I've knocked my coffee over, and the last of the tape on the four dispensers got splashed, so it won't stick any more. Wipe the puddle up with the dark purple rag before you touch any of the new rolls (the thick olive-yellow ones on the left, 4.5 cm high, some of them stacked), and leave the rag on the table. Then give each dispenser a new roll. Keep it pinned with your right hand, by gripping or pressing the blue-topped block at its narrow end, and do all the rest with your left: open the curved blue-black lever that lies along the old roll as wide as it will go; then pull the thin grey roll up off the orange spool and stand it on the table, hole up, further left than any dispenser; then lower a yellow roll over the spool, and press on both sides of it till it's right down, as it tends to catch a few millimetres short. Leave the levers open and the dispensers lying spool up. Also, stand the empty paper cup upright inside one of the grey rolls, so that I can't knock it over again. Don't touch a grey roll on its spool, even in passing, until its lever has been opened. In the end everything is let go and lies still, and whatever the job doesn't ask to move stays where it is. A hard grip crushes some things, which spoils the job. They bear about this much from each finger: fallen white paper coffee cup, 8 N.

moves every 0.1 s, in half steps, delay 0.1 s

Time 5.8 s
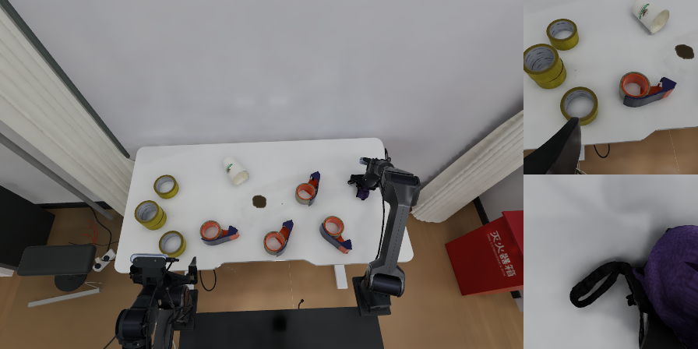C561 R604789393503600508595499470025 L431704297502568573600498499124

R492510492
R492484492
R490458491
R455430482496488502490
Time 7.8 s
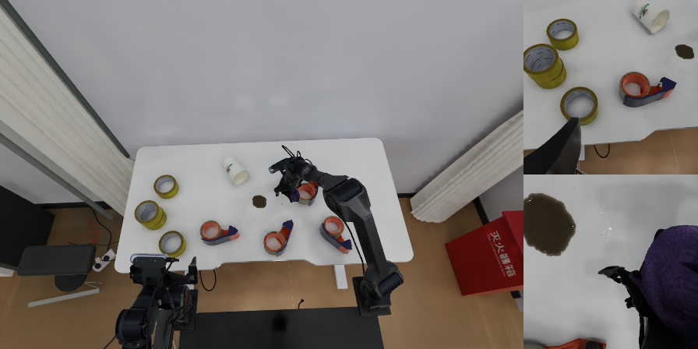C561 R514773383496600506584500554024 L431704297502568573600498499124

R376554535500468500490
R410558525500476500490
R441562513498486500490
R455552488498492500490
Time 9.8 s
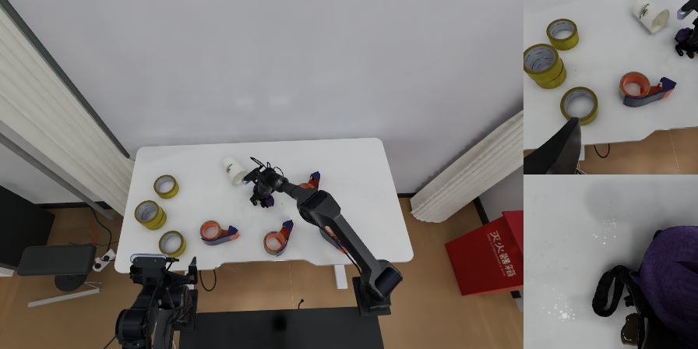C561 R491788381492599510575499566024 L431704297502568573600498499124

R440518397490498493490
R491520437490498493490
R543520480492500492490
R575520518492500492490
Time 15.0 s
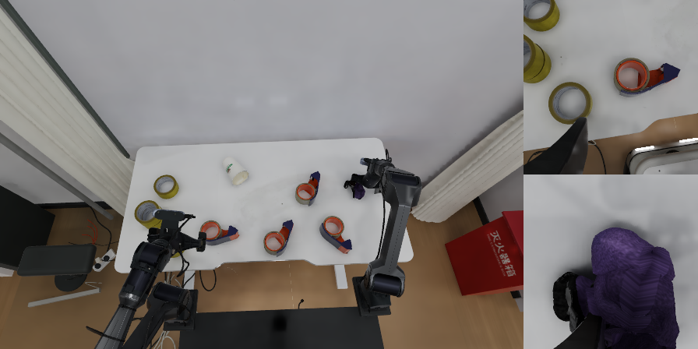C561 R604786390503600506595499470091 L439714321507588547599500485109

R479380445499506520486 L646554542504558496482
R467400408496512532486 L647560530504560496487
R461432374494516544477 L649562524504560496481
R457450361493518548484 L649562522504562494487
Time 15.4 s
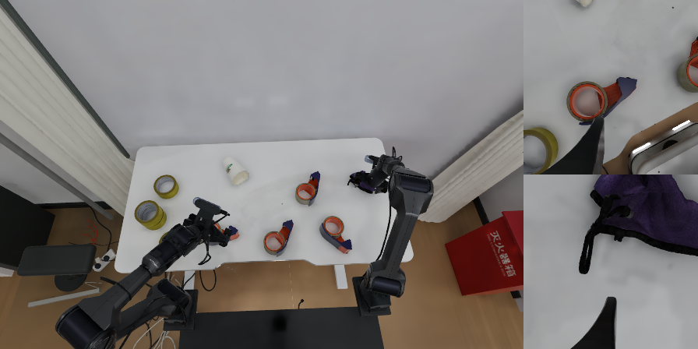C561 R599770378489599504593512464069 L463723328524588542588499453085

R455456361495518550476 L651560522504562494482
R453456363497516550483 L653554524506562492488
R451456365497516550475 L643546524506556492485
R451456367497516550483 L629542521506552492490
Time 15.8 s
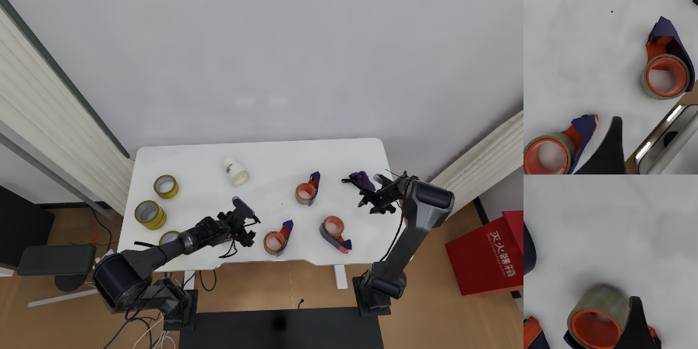C561 R592765354463593502582533453037 L486735331538587531567497426064

R449456367499516552476 L619538521506546494486
R449454367499516552483 L615538518504546494491
R449464379499514548479 L625544519504550494484
R450474391502512544486 L635550517504556494488
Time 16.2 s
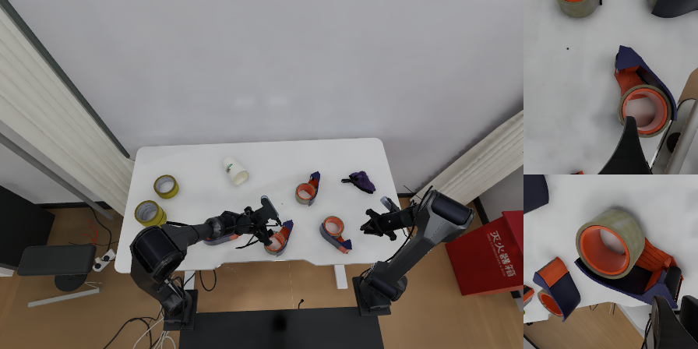C561 R585760331440580504564551443001 L504743334547586521545497411045

R460500434504508528500 L645556514502560494482
R466522470505504516500 L650560510500562494487
R478520495504502508500 L650560508500564494481
R490510501 L648560506500566496487
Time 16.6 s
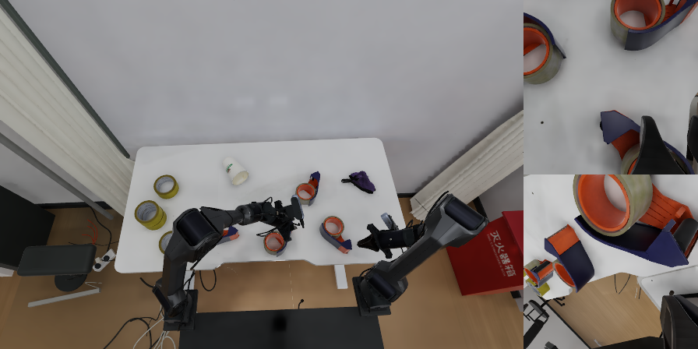C561 R580762323431572507555559441000 L528753339554584506514499401022

R496498504 L642558504500564496486
R496494502 L632556501500562498491
R496494502 L602546498500550500489
R496492502 L576534494500540500494
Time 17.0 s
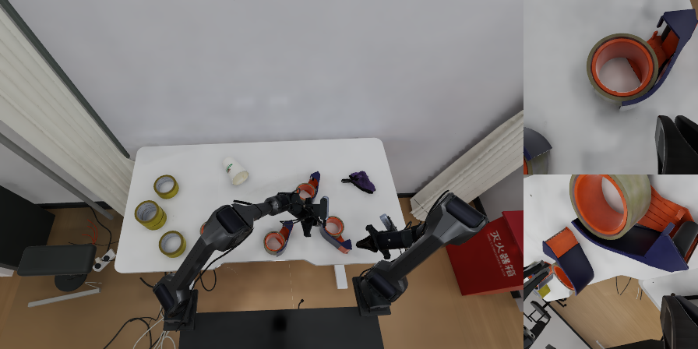C561 R580763323431572508555559441000 L551764342555583489481500402000

R496494502 L543518490498524502500
R496494502 L519506489498512502500
R496494502 L507498488498506502500
R496494502 L505496490
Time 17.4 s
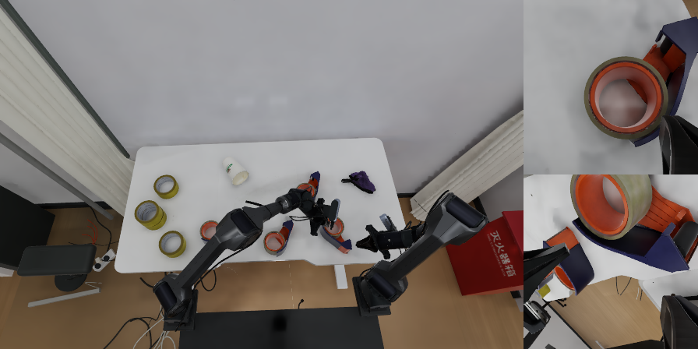C561 R580763323431572508555559441000 L556767342554583484472500404000

R498496502 L504496492
R498496500 L505498490
L502498492
L502498494
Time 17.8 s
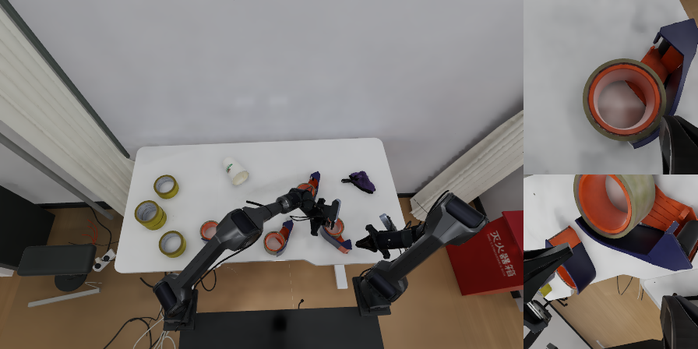C561 R579762323431572508555560441000 L556766341553583483471499404000

hold
hold
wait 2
R488518503
R475534509
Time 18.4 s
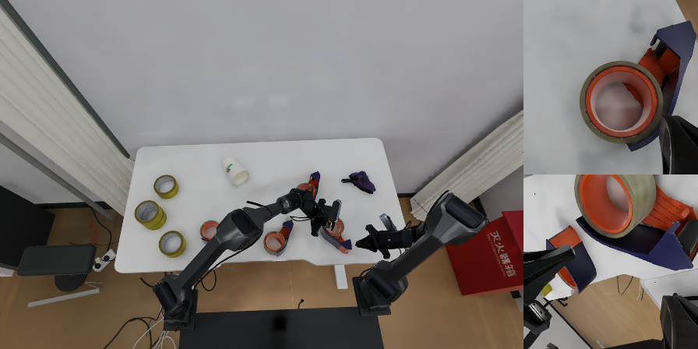C561 R579762324430571508554560442000 L556766341553583483471499404000

R470550508
R473558509
R484558505
R492556502
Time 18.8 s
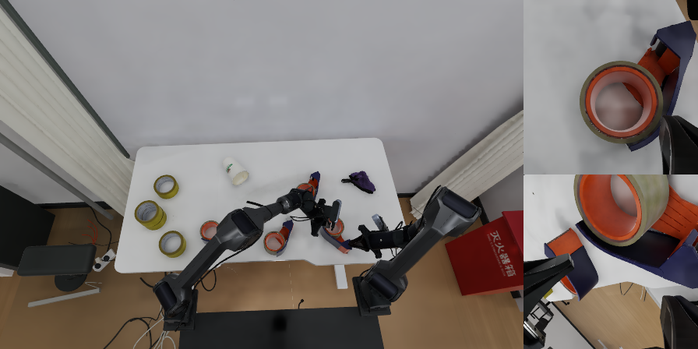C561 R573769326429570509554561442000 L556766341553583483471499404000

R500542498 L521510485
R506530498 L544518472
R516524499499498490500 L567528454
R522524497497498486500 L579532444
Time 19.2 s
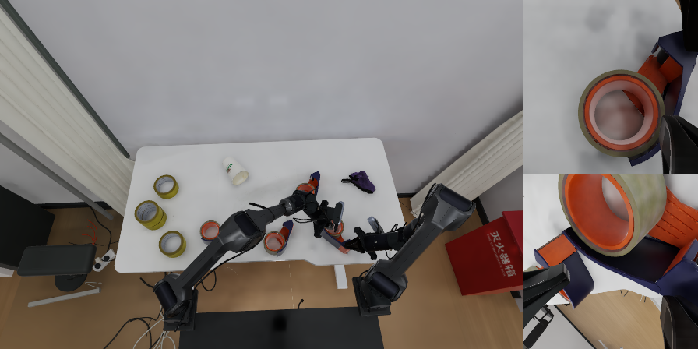C561 R572773325429570508554561442000 L562769338554583483471500404000

R536532494495498478500 L558538457
R546540495494498472500 L533542474
R544536496493500476500 L510530493
R540534496493500478500 L502514504
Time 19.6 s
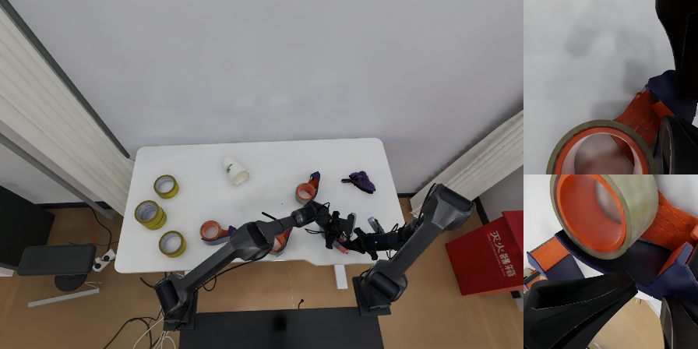C561 R573774325431572508556560442000 L570776331553583482470498405000

R540534496493500478500 L502500506
R538534496493500478500 L502494506
R538534496493500478500 L500496506
R540534496493500478500 L500498504
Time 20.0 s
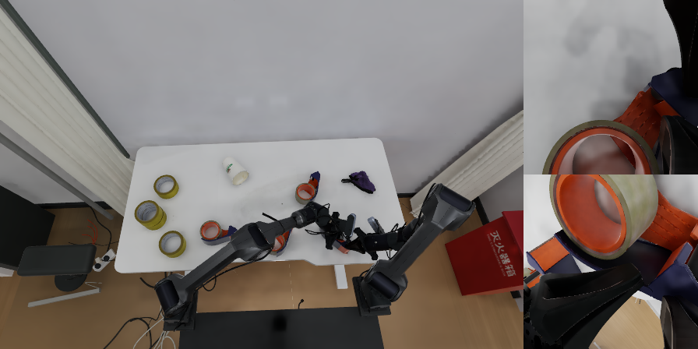C561 R573774325431572508556559442000 L570776331553583482470499405000

R540534496493500478500
R540534496493500478500
R540534496493500478500
R540534496493500478500
R540534496493500478500 L498508502
R538532494493500478500 L498514502
R538532494493500478500 L498514502
R540534496493500478500 L498512500
R540534496493500478500 L492510498498506500500
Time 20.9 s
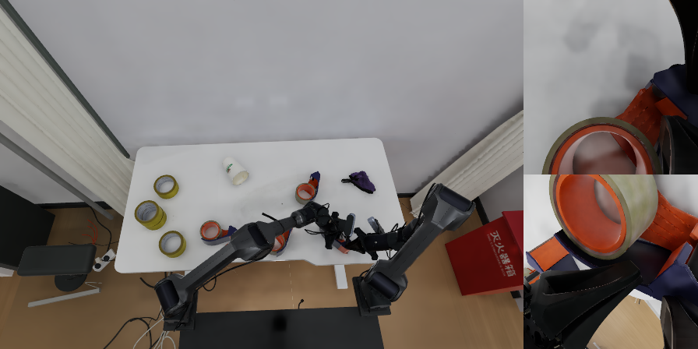C561 R573774325431572508556559442000 L569777332552583482471498404000

R540534496493500478500 L484506497498512502500
R538534496493500478500 L478508493498516504500
R538534496493500478500 L475508489496520504500
R540534496493500478500 L475502487496520504500
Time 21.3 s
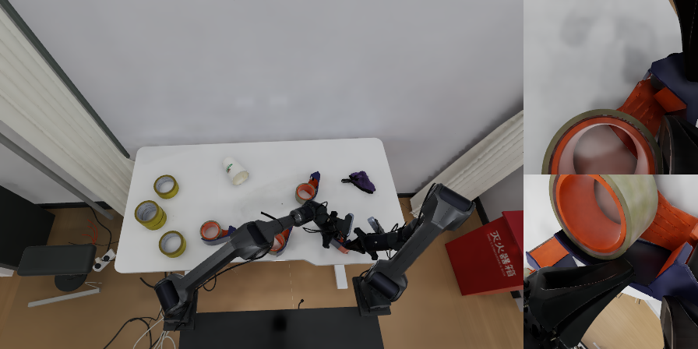C561 R573774325431572508556559442000 L567777332551584479465498406000

R540534496493500478500 L471498482496520504500
R540534496493500478500 L463506480496506502500
R540534496493500478500 L457512478498494500500
R538532496493500478500 L447516475500486498500
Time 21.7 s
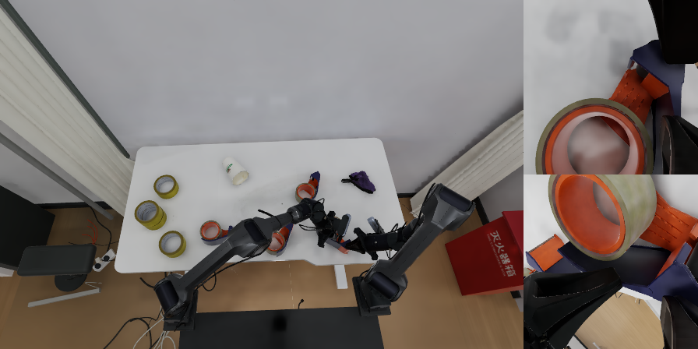C561 R573774324431572507556559442000 L561776330549584476461496408000

R538532496493500480500 L441512477502482496500
R538532496493500480500 L454504465502484494500
R538532496493500480500 L472498458502486494500
R536532496493500480500 L490498467502492494500
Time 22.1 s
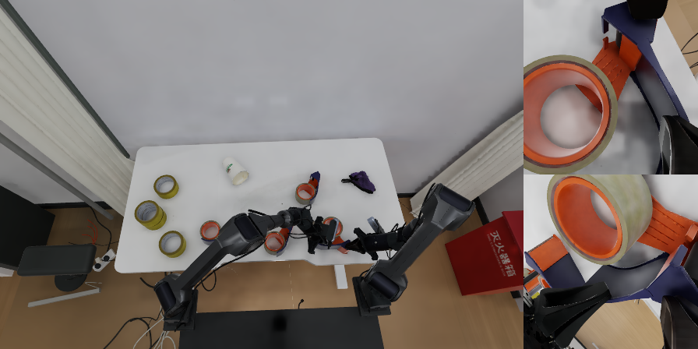C561 R573774324432573507556559442000 L553777326553583482470498405000

R536532496493500480500 L499500478
R536532496493500480500 L502478492
R536532496493500480500 L504454500
R536532496493500480500 L507442518500498500514
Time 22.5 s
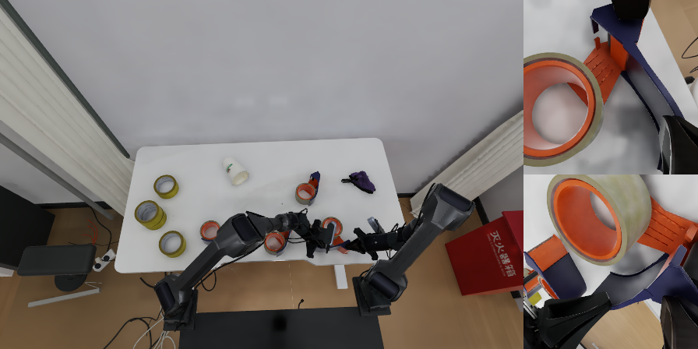C561 R573774324432573507556559442000 L553775325554583484472500404000

R538532496493500480500 L508444532498494498510
R538532496493500480500 L507460546498490498530
R536532496493502480500 L507472556500488496523
R536532496493500480500 L507478556500488496536
